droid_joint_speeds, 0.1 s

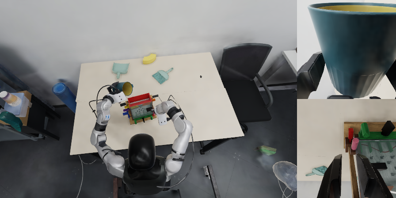R joints -135 -46 125 22 -17 -54 26, 344 -85 150, 31 10 -95, -25 97 2, 21. L joints -77 54 -16 5 5 28 -54, 436 133 306, 84 -45 -29, -46 -34 -82, 79. Camera -85 -32 1110, 48 0 -88, -3 -100 -2

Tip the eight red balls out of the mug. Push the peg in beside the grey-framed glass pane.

[-0.19, -0.27, -0.03, 0.53, -0.54, -0.82, -0.46, 0.75, 0.00, 0.00, 0.00, 0.00, 0.00, 0.00, 0.00, 0.55]
